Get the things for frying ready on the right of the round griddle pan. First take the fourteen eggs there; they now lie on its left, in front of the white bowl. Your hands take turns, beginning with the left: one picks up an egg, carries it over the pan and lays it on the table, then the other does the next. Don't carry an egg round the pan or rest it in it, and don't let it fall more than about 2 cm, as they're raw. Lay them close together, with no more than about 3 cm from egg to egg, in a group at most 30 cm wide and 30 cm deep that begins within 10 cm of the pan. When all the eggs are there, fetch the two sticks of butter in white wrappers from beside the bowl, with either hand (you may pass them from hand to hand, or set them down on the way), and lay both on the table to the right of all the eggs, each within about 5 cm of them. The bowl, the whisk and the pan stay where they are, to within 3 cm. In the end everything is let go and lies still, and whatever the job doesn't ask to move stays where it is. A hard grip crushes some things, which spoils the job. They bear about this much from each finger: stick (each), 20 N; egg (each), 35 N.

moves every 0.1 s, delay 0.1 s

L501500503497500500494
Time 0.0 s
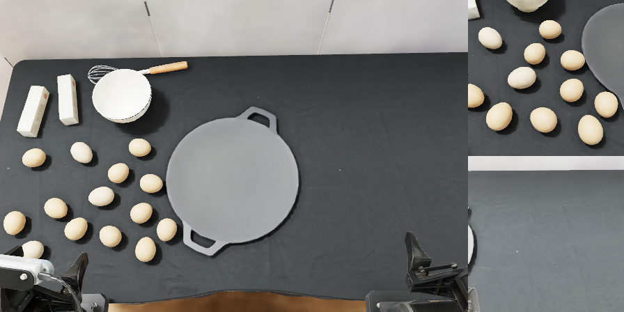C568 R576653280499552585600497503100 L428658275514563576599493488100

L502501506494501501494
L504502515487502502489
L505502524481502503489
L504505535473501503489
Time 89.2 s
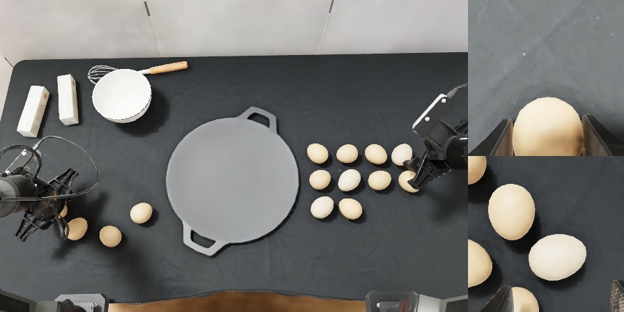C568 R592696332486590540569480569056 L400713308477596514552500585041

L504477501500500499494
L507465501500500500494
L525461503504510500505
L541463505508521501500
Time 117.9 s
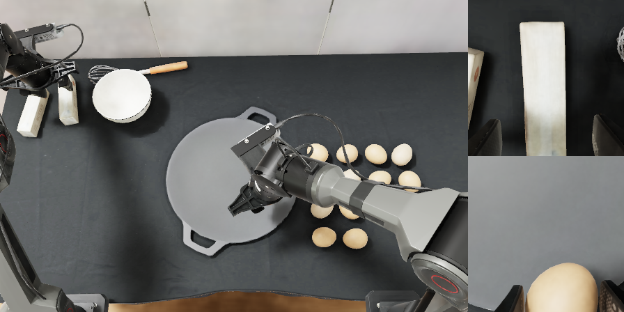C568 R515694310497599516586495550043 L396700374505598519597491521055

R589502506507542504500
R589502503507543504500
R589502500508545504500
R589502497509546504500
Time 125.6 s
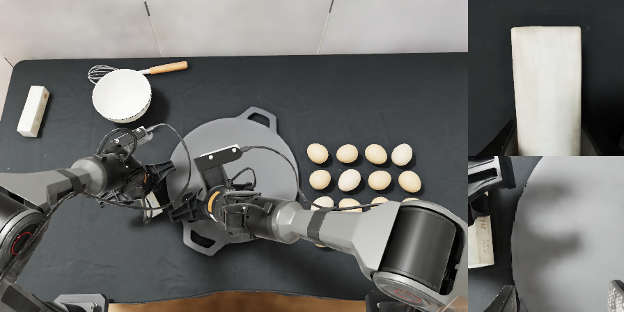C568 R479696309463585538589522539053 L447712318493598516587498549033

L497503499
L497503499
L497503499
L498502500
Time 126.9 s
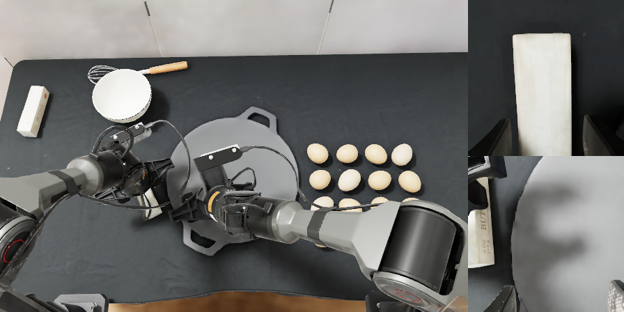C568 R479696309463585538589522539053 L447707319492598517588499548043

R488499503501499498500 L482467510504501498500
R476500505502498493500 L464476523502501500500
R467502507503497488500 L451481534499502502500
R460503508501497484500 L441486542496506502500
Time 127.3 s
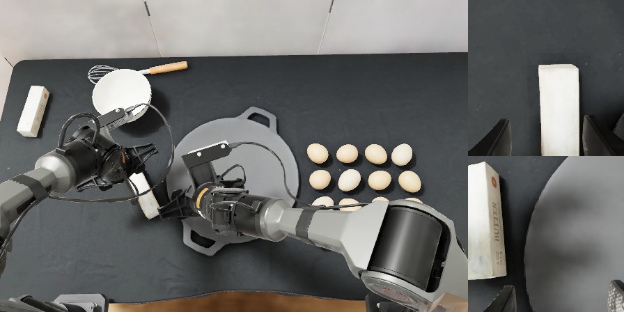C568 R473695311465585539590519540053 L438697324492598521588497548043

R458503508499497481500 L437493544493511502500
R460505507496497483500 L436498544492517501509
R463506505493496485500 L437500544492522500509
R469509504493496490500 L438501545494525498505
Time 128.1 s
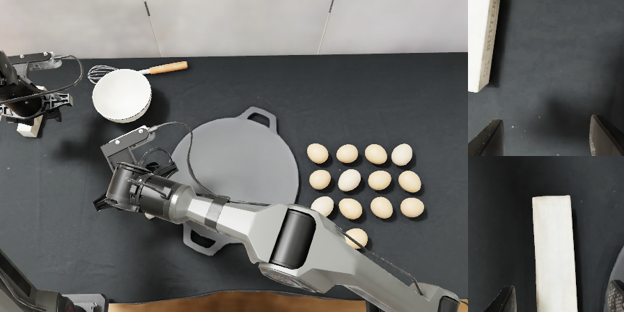C568 R447698315482593532588500547053 L392696355497599513599502511052

R502507502 L457507535505517499500
R502503502 L474510523503511498500
R500501502500500500500 L487511515502508498500
R501501503 L498506507501505498500
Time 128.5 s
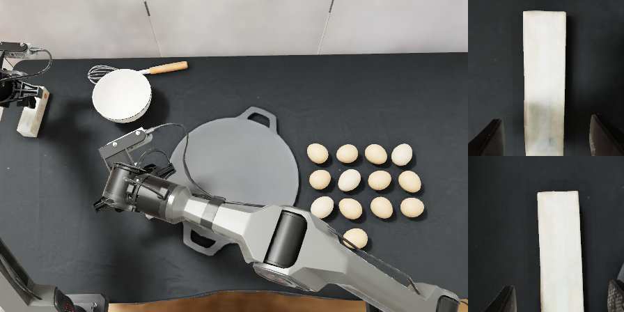C568 R447699314483594530588500548053 L376699365499598517600502494052

R502502503 L503502505501503498500
R502502503 L505498504
R502502503 L504497504
R502502503 L504497503
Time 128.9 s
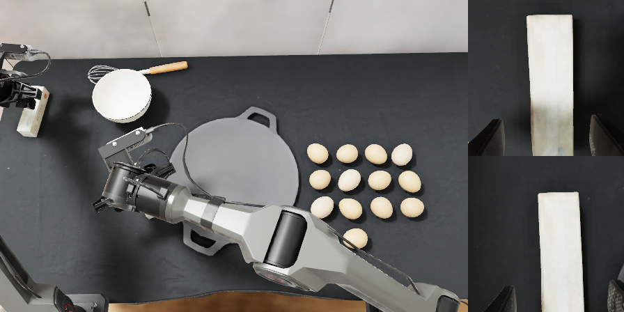C568 R447699314483594531588500548053 L376701366500599517600501491052

R501502502 L504497503
R501502502 L504498502
R501502501 L503499501
R501502501
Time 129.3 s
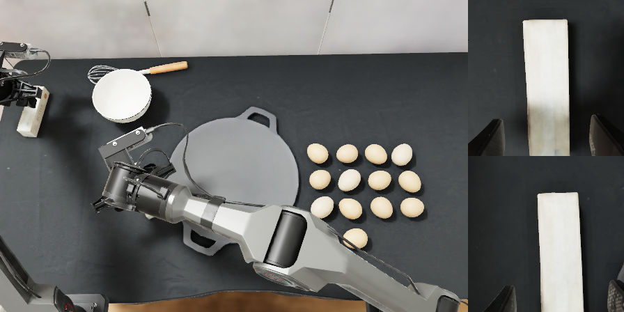C568 R447699315483594531588500548053 L376700366502598518600500491052

hold
hold
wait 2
R498506503 L500506503
R496511507500501501500 L500511506501499500500
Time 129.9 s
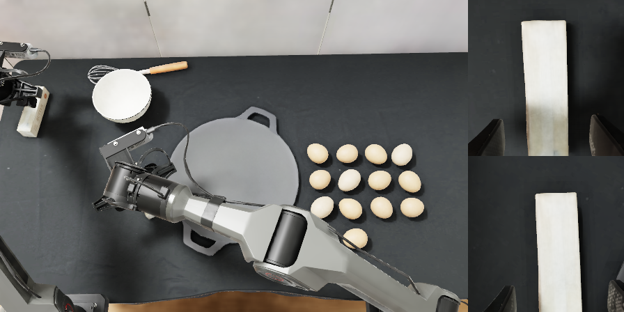C568 R447700315484594530588500548053 L376700366502598518600500491052

R495520510 L501522507
R495525511 L502530508500500500500
R497526508501501501500 L503531506
R499525505501501500500 L504530503
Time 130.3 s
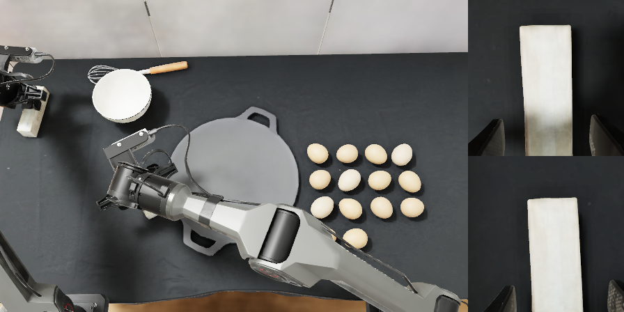C568 R447707317484594530588500548053 L377707367502598517600499491052

R499517503 L502520503
R500512503 L501514503
R500506502501501500495 L501509502501500501495
R500502502501501500495 L501506501501500501495
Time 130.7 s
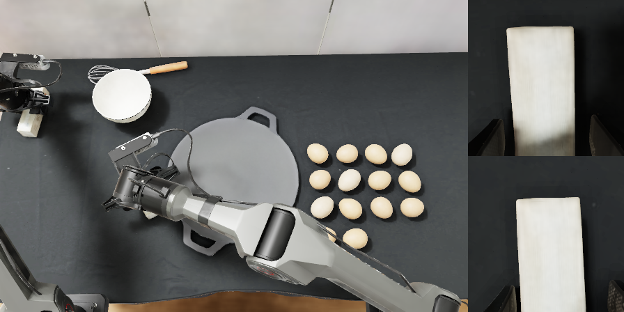C568 R447713319484594531588499548052 L377713368502598517600499491051

R499499499500501501494 L499503501500500501494
R498497498500500501494 L496500500500499501494
R498497498500501500494 L497500500500499500494
R498496498500501501494 L497500500500500500494
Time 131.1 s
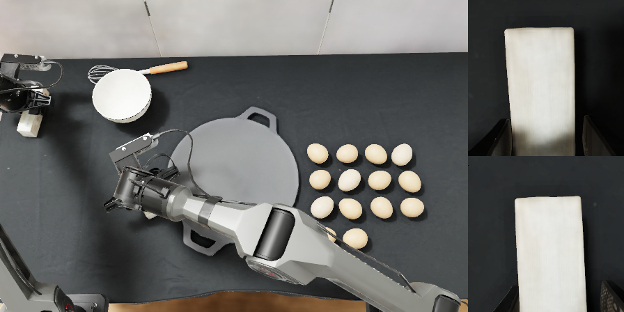C568 R447714319484594531588499548043 L377714368502598518600499491042

R498496498500501501494 L498500500500500501494
R499497498500501500494 L498500500500500501494
R499497498500501500494 L499500500500500500494
R499496498500501500494 L498500500500500500495
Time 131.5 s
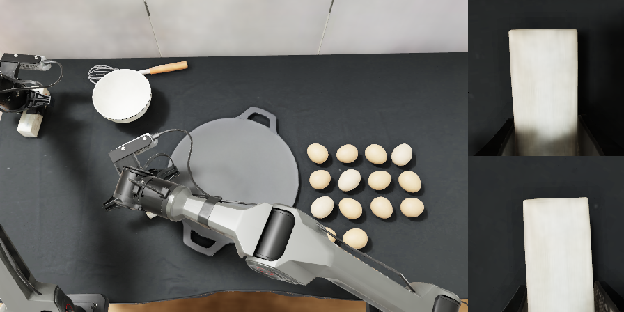C568 R446714319484594531588499548034 L377713368502598518600499491034

R499497498
R499497498
R499488500 L500491501
R499479502501500501507 L501483502501500501500
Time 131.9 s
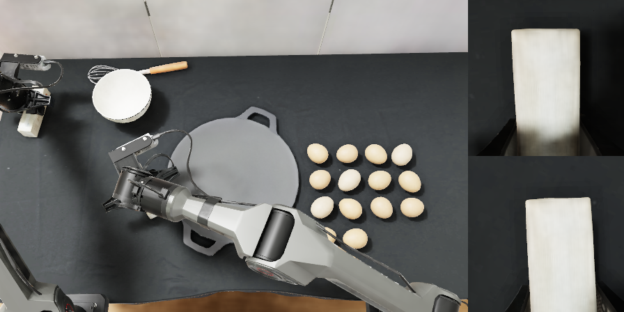C568 R447713318485594531588499547033 L377713368502598518600499491032

R504467503 L504470498501499501500
R509458502500499501500 L507459495501498502500
R528457504498498498500 L520456484500493501500
R546462507496497496500 L534461474499488500500
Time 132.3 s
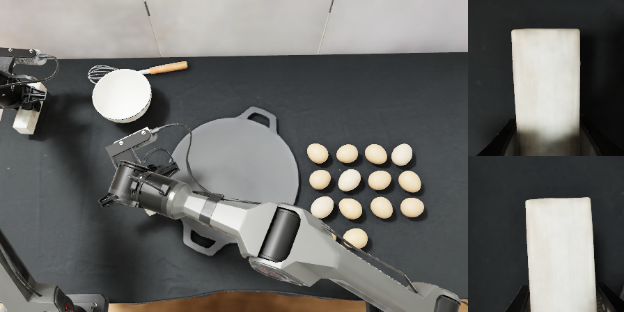C568 R448704318485594531588499547033 L378705367502598518600499493032

R568475511494497493500 L553474461497482500500
R581485516493497493500 L563484455497477500500
R585492517493498495500 L567491453499474502500
R585496516493498496500 L566495453501472502500
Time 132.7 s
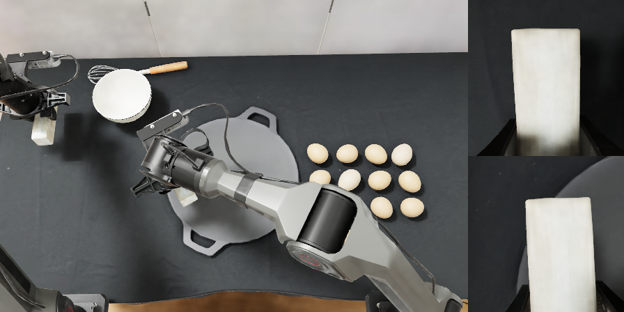C568 R470696320493597523587495549033 L396697353499599512599499513032

R584497515494498499500 L565497454504473502500
R583498514494499501500 L565498454506475501500
R583498514496501504500 L566500455508480500500
R583499514498503505500 L566501455509484499500
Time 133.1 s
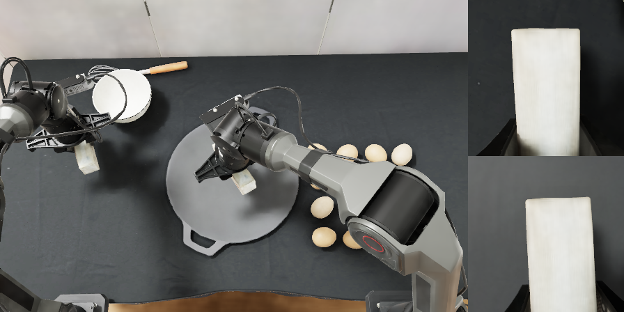C568 R500695325496599514587497549033 L420697336493599511591502540032

R583499515500505506500 L563509457507491499500
R583499515502506507500 L560516459505496498500
R583500515504509507500 L545525469502500499500
R584500515506511506500 L531531478500501500500
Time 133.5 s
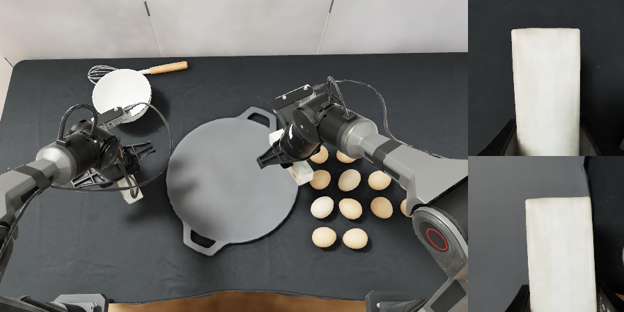C568 R529694330491599513590502543033 L441701321492599515587500549032

R584500514508512505500 L516531490
R584499515510513503500 L507531495
R585499515511515501500 L503523498
R585500515511516500500 L502517499
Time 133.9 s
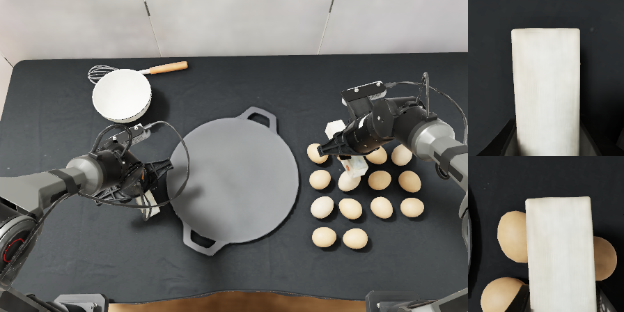C568 R557695335489597521596505528033 L446710318491599515587500549032

R586501515510516499500 L501510499
R586502515510516497500 L501505499
R583510514507516496500 L500502499
R581518514505515496500 L499500500500500500500
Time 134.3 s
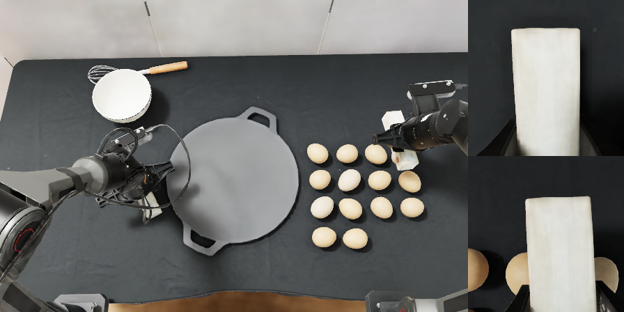C568 R585695339496594532600501509033 L446713318492598515587500549032

R563526513503510497500
R546530511502506498500
R524532505
R511531500501501500500
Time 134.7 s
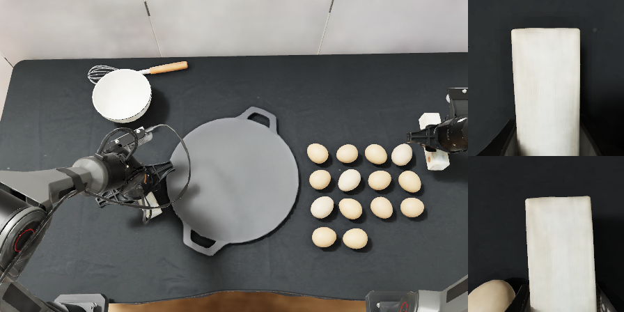C568 R604704342501594534600499498033 L446713318492598515587500549032

R504523501
R502516501
R502509500
R503504500
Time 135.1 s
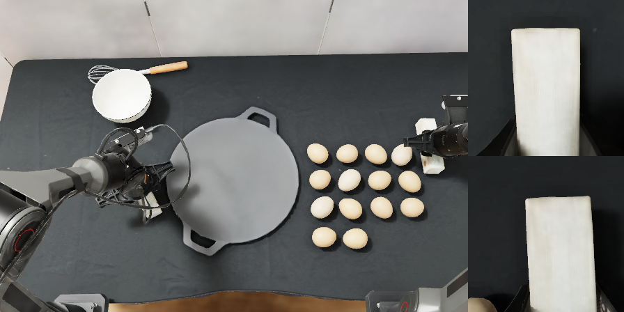C568 R605711343501594534600500498033 L446713318492598515587500549032

R503503499
R502503499
R502503499
R502503499
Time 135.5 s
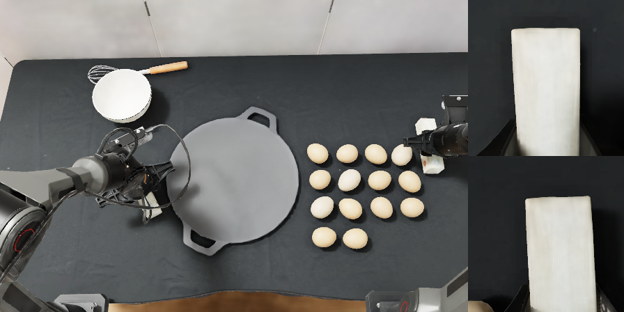C568 R605712343501594535600500498033 L446713318492598515587500549032

R502502499
R501501498
hold
hold
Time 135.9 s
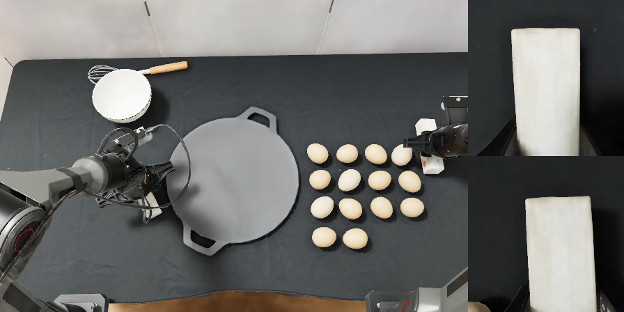C568 R605712343501594535600499498033 L446713318491598515587500549032

hold
hold
hold
R501491501500499500514 L501491502501500500510
R502482503501499500510 L503482502501500499510
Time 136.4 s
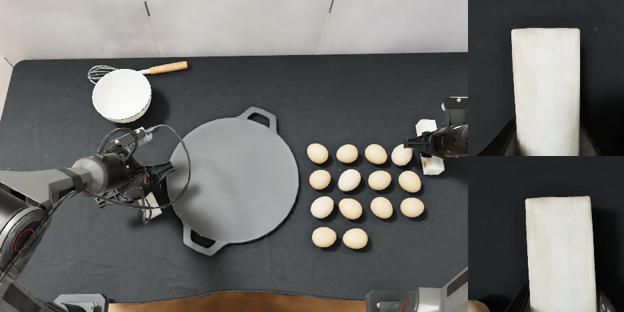C568 R606712343502594535600499497035 L446713318492598515587500549034

R501468502502500499500 L500467500503500498506
R500457502 L497457498505499497500
R486460498502499500500 L481456495510494496500
R473467494502496501500 L466460491512488495500
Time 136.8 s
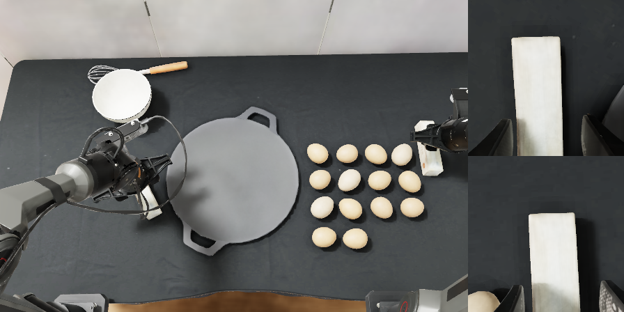C568 R606702344503593537600498497043 L447702319495597522587493548042

R449478490499491502500 L441472484513478495500
R430486485496487504500 L424479482513471496500
R417493482492485505500 L425486483512470498500
R413497480490484504500 L433489486510472499500
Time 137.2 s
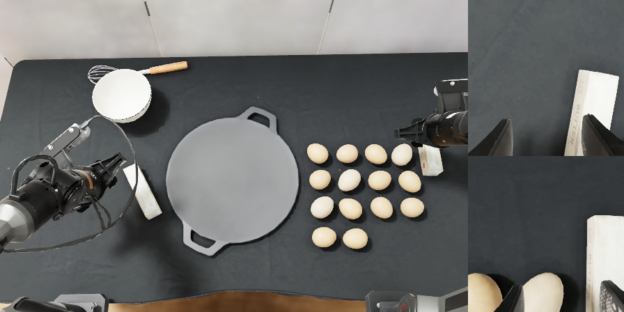C568 R590694342497592539600500507043 L427692314492594534572481567042

R413500480489484503510 L452492491508479500500
R414501479488484502510 L467494495505485500500
R415501479489485500505 L484497498503492500500
R415500482489485498500 L493498500502496500500
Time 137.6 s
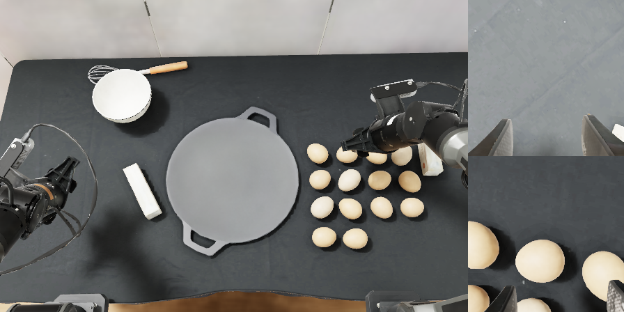C568 R561693336487595527596506526052 L412690310484591539554475580042

R416501483490486496500 L498499501
R417502483491487494500 L498499501
R418502482494489493500
R418502482496491492500
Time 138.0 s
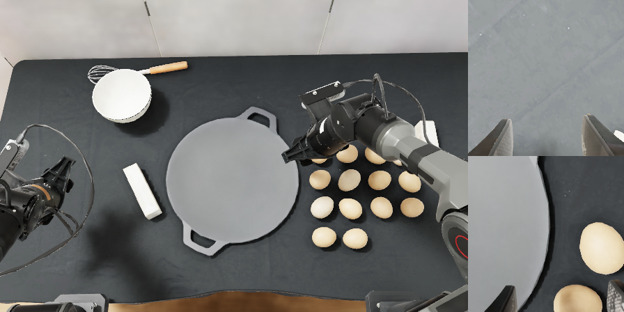C568 R532693331487598516591506542052 L411689310483590539552474581042

R418501483499494493500
R419501483500495493500
R419501484503497495500
R420502484504499495500
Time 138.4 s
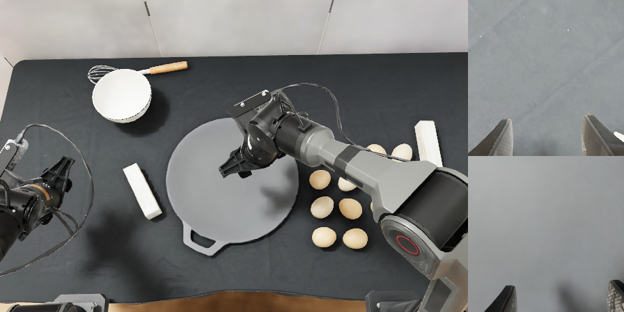C568 R503693325491599514586501550052 L411689310483590540552474581042

R419501485506501498500
R420501485507502500500
R420502485508503503500
R421503485508503505500
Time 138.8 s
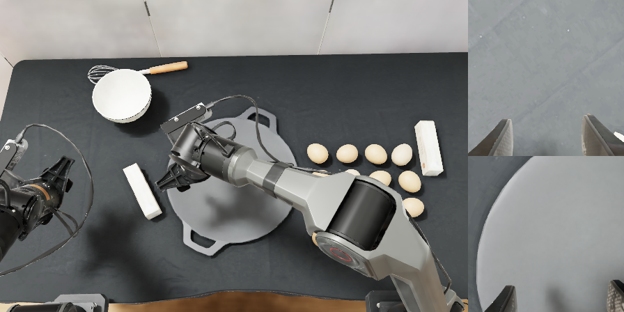C568 R474694320490597521586497551052 L410689310483590540552474581042

R431506487508503505500
R442509488507503505500
R464511493504503503500
R480513496502503501500
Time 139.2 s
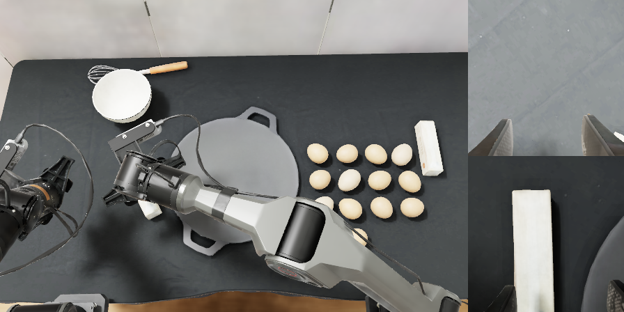C568 R450697316483594529587500550052 L410689310483590540552474581042

R493508499
R499503501
hold
R501498499
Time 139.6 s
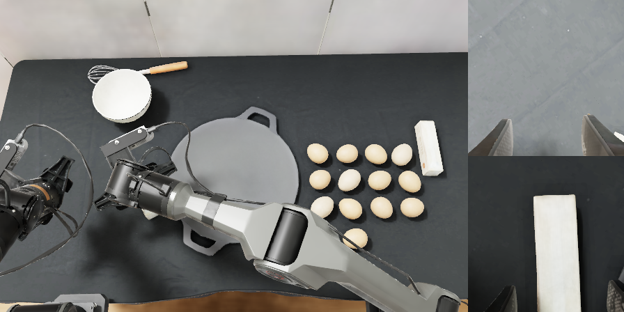C568 R447700315482594529588501548052 L410689310483590540552474581042

hold
hold
hold
hold
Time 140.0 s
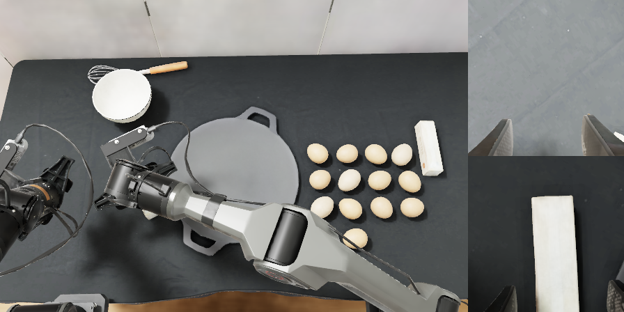C568 R447700315483594530588500548052 L410689310483590540552474581042

hold
hold
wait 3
R498506504
R496511507501500501500
